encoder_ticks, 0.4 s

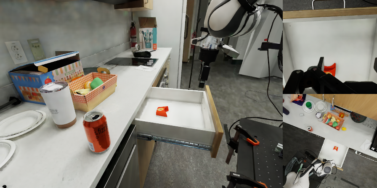R joints -21 -11 -3 -151 4 143 -41, 400 -165 270, 6 3 -100, -24 97 1, 88. Camera 294 497 543, 50 -73 -46, -84 -55 -4
1812,1921,2016,334,2095,3671,1585,88

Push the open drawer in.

1773,1908,1967,267,2055,3715,1498,88
